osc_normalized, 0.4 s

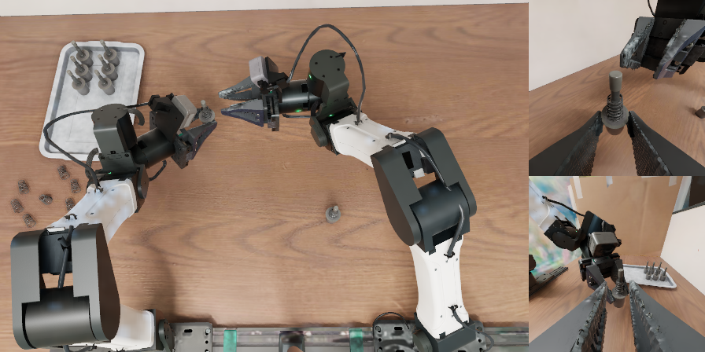R 406 109 196, -9 100 1, 100 9 2, 31. L 399 158 144, 61 -72 -33, -76 -65 2, 26. Camera 24 24 895, 33 3 -94, -1 -100 -3

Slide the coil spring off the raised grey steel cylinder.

[0.000, -0.004, -0.004, -0.002, 0.007, 0.003, 0.36, 0.001, -0.003, -0.002, -0.004, -0.002, -0.003, 0.68]
